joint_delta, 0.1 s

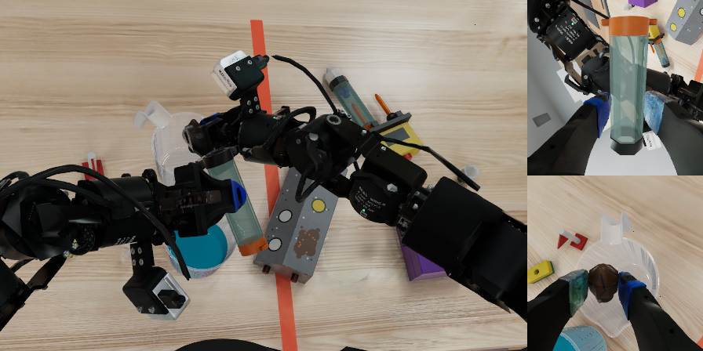R joints 41 1 -61 55 54 -5 -32, 367 122 125, 42 60 -68, 60 -75 -29, 22. L joints -37 -88 67 114 51 19 -34, 223 108 271, 26 -86 -44, 21 49 -84, 27. Camera 1 202 865, 37 -20 -91, -8 -98 18

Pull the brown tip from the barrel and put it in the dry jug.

R505499458476530503531478 L500500500500500500500473
